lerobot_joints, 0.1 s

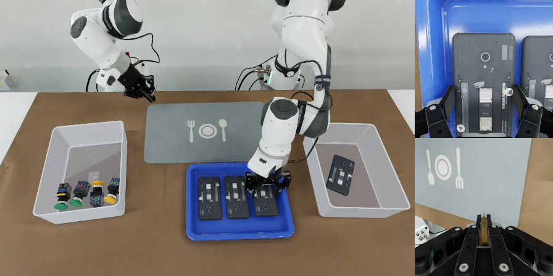R joints 10 -32 7 -161 41 129 -13, 319 -209 116, -3 47 -88, 6 -88 -47, 11. L joints -32 29 9 -103 1 147 -23, 680 182 24, 26 0 -97, 0 -100 0, 75. Camera 1037 -33 853, -58 3 -81, 3 100 2
{"right_j1.pos": 10.3, "right_j2.pos": -32.0, "right_j3.pos": 7.5, "right_j4.pos": -160.6, "right_j5.pos": 41.1, "right_j6.pos": 129.0, "right_j7.pos": -12.8, "right_grip.pos": 13, "left_j1.pos": -31.7, "left_j2.pos": 29.0, "left_j3.pos": 9.1, "left_j4.pos": -103.4, "left_j5.pos": 1.5, "left_j6.pos": 147.2, "left_j7.pos": -22.5, "left_grip.pos": 85}

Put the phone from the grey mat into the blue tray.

{"right_j1.pos": 10.3, "right_j2.pos": -32.0, "right_j3.pos": 7.5, "right_j4.pos": -160.6, "right_j5.pos": 41.1, "right_j6.pos": 129.0, "right_j7.pos": -12.8, "right_grip.pos": 0, "left_j1.pos": -31.6, "left_j2.pos": 28.9, "left_j3.pos": 9.2, "left_j4.pos": -103.6, "left_j5.pos": 1.4, "left_j6.pos": 147.3, "left_j7.pos": -22.4, "left_grip.pos": 39}
